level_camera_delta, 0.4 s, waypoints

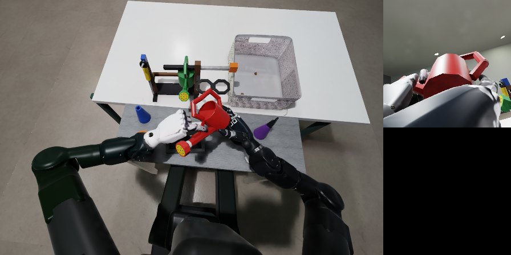R 79 469 214, -75 -64 16, -2 25 97, 89, tips -14 58 175, -15 160 181, -23 96 122, -42 99 120, -60 102 115. L 35 466 161, 96 27 -6, 28 -91 32, 20, tips -4 101 167, -6 142 178, 4 105 117, 24 109 118, 42 111 116. Camera 717, -1 93 36, 100 1 0

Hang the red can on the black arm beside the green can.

R537516493499501500506t500500500i500500500 L486497504502497502480t500499500i500500500
